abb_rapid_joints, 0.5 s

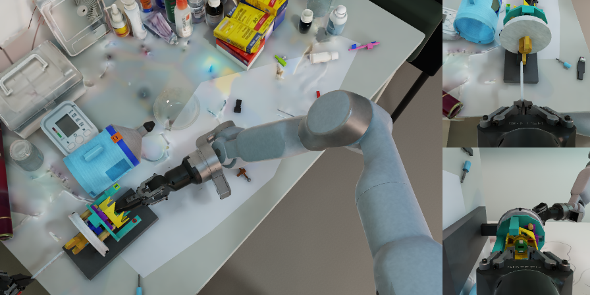R joints 1 63 -100 60 -33 26 62, 493 34 120, 12 99 -1, 2 0 100, 22. L joints -28 -28 94 -83 -47 11 55, 473 263 124, 1 -49 -87, -99 -14 6, 4. Camera 126 24 1280, 28 -21 -94, -59 -81 0
T_ROB_R: MoveAbsJ [0.8,63.2,-100.2,60.1,-33.2,26.2,61.7], vmax, fine, tool0;
T_ROB_R: g_MoveTo 21.6;
T_ROB_L: MoveAbsJ [-28.1,-27.6,94.1,-83.2,-46.7,10.6,54.8], vmax, fine, tool0;
T_ROB_L: g_MoveTo 4.3;

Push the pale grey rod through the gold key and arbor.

T_ROB_R: g_MoveTo 13.7;
T_ROB_L: MoveAbsJ [-28.3,-27.8,93.9,-85.7,-47.2,12.5,53.1], vmax, fine, tool0;
T_ROB_L: g_MoveTo 0.0;
